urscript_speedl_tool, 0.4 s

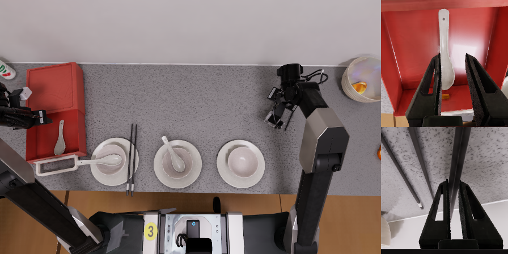R 351 777 334, 18 94 29, -86 0 52, 10. L -510 727 232, 7 98 20, 98 -10 17, 29. Camera 843, 0 96 28, 100 -1 0

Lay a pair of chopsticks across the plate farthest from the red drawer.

speedl(in_tool([0.070, -0.013, -0.097, 0.34, 0.00, 1.04]), a=5) # right
rq_move(255) # right
speedl(in_tool([-0.018, -0.015, 0.115, -0.03, -0.01, 0.05]), a=5) # left
rq_move(175) # left
